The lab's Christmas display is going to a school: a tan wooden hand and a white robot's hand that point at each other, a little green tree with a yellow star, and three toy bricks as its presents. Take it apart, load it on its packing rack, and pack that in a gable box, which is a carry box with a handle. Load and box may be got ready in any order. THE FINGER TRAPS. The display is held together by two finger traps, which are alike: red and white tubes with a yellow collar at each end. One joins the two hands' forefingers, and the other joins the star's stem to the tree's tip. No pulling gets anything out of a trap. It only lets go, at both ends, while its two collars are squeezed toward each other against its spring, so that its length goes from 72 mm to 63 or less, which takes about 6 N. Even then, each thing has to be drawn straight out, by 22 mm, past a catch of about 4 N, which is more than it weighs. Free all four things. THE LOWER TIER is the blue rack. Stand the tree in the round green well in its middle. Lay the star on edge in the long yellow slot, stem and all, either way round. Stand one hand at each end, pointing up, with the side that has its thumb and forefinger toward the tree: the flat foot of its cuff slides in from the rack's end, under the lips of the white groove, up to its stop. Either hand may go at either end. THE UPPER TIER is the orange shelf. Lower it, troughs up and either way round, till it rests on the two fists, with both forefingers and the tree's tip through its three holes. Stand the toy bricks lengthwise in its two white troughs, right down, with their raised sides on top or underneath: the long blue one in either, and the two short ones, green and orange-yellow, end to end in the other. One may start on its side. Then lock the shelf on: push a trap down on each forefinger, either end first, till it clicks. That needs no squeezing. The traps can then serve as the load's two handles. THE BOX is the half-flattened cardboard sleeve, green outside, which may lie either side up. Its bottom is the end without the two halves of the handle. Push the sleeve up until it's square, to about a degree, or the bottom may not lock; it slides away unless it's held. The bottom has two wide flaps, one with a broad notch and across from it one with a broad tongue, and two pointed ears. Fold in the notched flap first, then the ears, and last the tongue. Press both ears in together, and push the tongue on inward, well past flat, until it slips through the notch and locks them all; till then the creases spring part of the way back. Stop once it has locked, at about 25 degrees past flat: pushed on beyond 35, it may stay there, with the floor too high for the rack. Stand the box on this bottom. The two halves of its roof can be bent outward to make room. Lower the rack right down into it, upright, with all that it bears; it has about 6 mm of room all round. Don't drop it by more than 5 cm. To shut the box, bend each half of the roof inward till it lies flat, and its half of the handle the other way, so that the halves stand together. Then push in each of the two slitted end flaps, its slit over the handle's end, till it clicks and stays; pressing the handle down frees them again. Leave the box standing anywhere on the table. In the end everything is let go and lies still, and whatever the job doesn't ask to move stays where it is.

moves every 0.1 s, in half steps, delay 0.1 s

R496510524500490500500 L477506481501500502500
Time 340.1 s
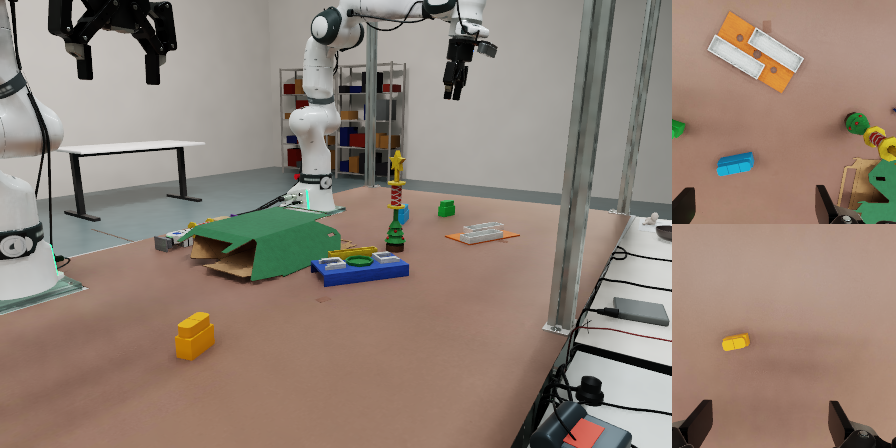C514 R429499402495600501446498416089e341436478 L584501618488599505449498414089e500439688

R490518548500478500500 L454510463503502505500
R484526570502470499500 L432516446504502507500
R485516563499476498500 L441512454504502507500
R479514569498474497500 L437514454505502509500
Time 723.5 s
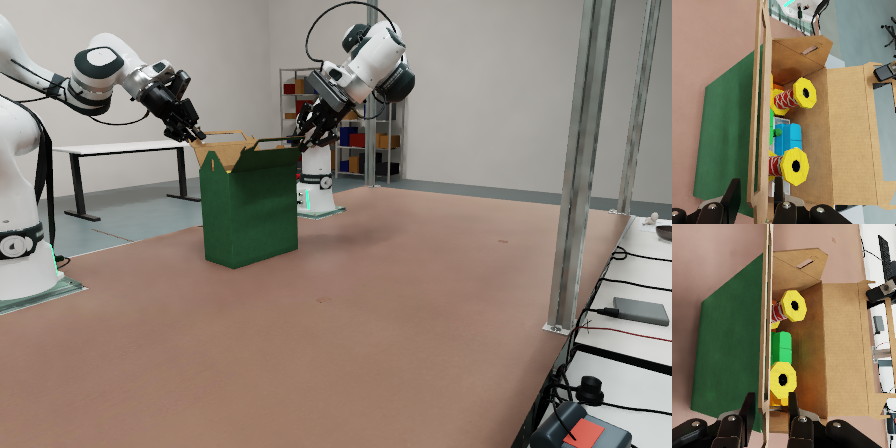C514 R408526566571570489557435450021e266460506 L471529562431572510440436549021e528459673

R500504512501498502486 L498500497500502504487
R501500509
R501500509
R501500509
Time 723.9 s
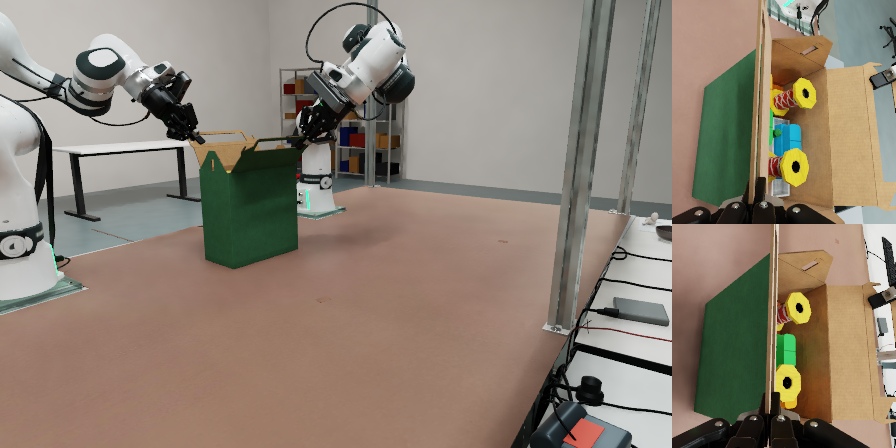C514 R408526567570570489557435450004e267459506 L471529562431572510441436549004e529459673

R501500509
R501500509
R501500509
R501500509
R510492501507500507496 L488486507493502497496
R519484493513500513496 L477474516488502488496
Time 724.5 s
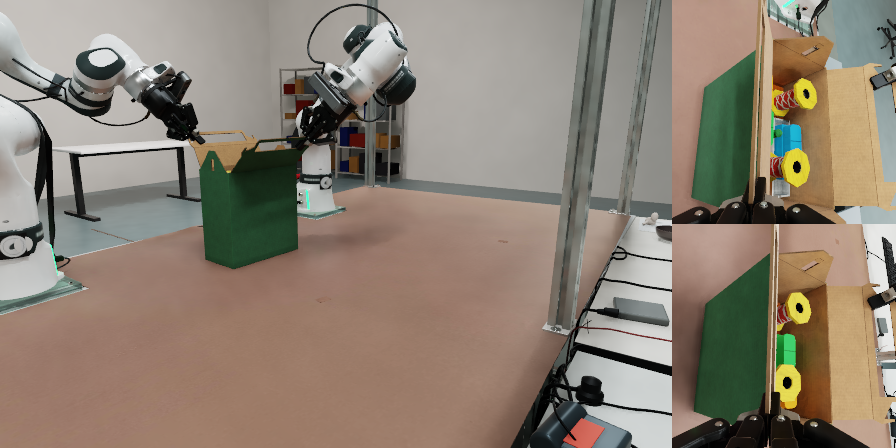C514 R408526567570570489558435450004e267459506 L472529562430571511441435549004e529460673

R528480485517500520496 L468468524481500481496e453438554
R531482481520498525496 L466472533479498473496
R530486484522494529496 L472484536477496467496
R526488489524492528496 L479494539478494464496
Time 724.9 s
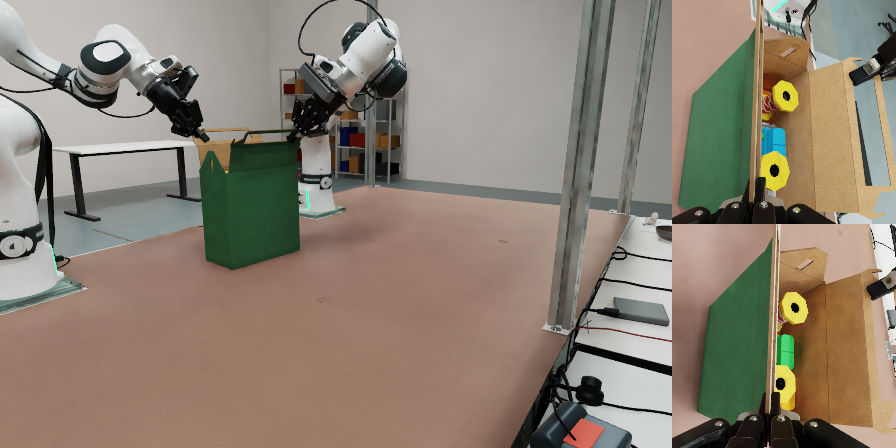C514 R413525563565575492560442445004e272454505 L466524564433573507441441555004e527456677

R522494494524492528496 L481502538478492464496
R520496495526492527496 L481508538481492465496
R520496495526492527496 L480518536481492465496
R520496495526492524496 L480524536482492467496
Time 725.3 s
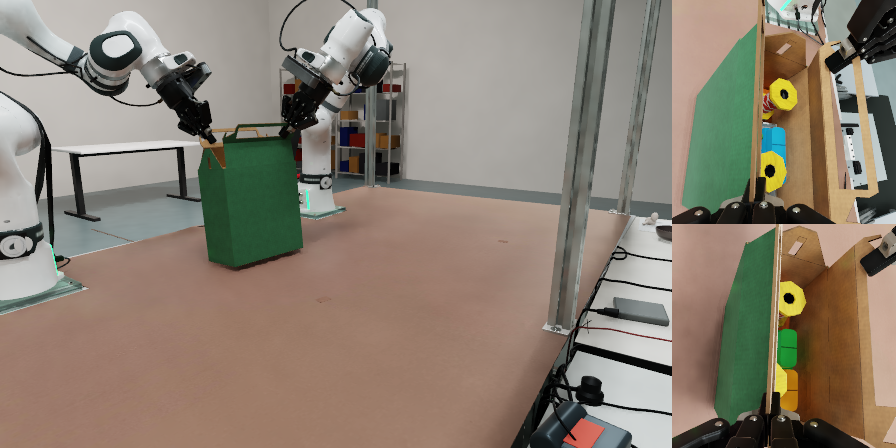C514 R418526558555584499567456440004e281447501 L460522569442581498435455561004e521448687

R523496495526494524496 L480530533482494467496
R523498495526494524496 L480532533482494467496
R524502497526494524496 L481536530482494467496
R522504498526494524496 L479540531482494467496
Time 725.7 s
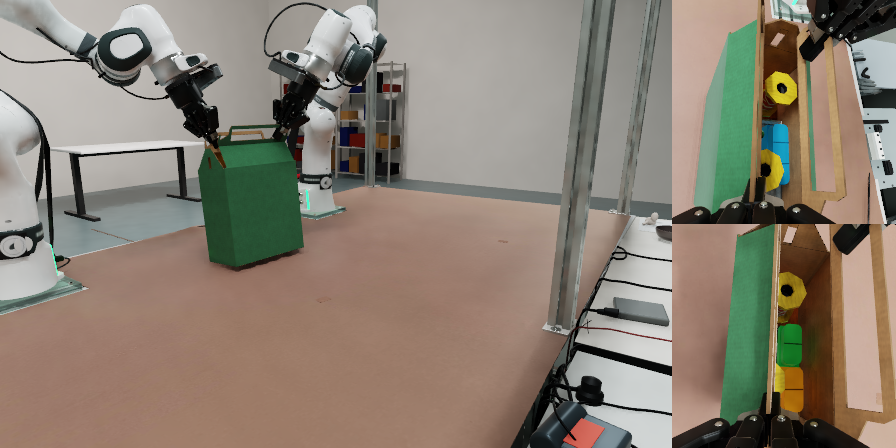C514 R422529555545589508571470436004e289442498 L456524574452587489430469564004e516444696

R522506501526494524496 L480544529481494469496
R518508503526496524496 L479548527481496469496
R511500510522496517496 L485538521485496476496
R502492515516496511496 L492528514492496484496
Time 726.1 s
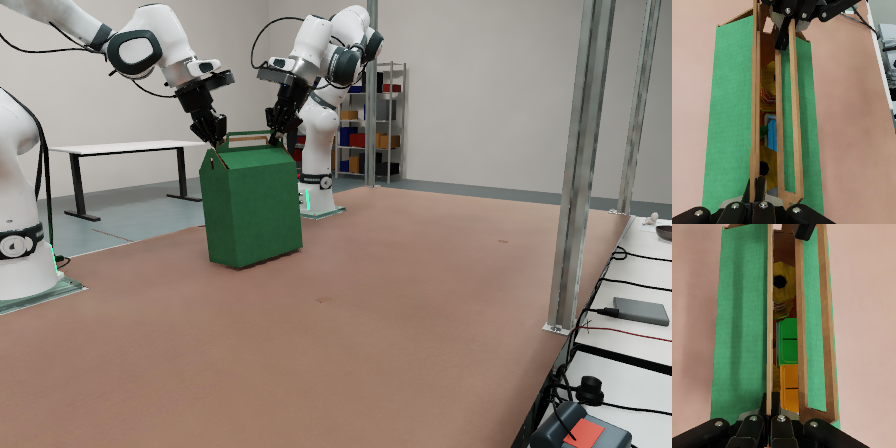C514 R426532551535592517574484434004e298438495 L453529577463591480426484565004e514442701

R495486519511496507496 L494518506495498489496
R489484521510496505496 L493514504496498490496
R489484521510496505496 L493514504496498490496
R489484521510496505496 L493514504496498490496
